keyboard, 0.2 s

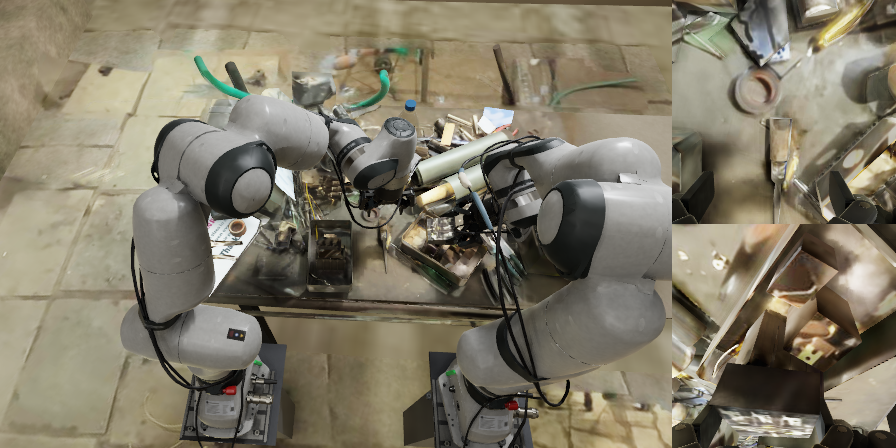R 303 1006 571, -57 81 13, -6 11 -99, 75. L 131 1016 630, 0 100 0, 100 0 6, 89. Camera 1115, -1 86 51, 100 1 0

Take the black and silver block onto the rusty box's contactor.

R> x40 L> f1
